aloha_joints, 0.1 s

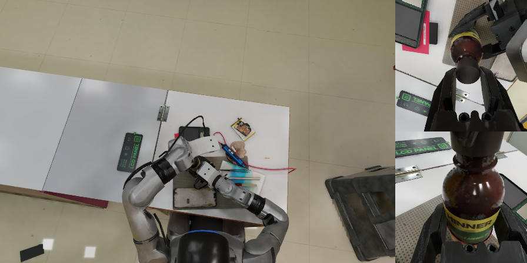R joints -36 -33 50 -18 42 25 -9, 312 43 67, 62 73 -29, 79 -60 15, 48. L joints -127 37 -107 16 -76 68 -53, 301 50 152, 9 -15 -98, -93 -37 -2, 26. Camera 74 36 1017, 35 -1 -94, 2 -100 2
[-2.221, 0.654, -1.867, 0.285, -1.331, 1.179, -0.925, 0.31, -0.630, -0.583, 0.871, -0.312, 0.738, 0.437, -0.156, 0.57]

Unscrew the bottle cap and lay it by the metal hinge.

[-2.224, 0.648, -1.873, 0.302, -1.331, 1.193, -0.947, 0.18, -0.630, -0.583, 0.871, -0.312, 0.738, 0.437, -0.156, 0.35]
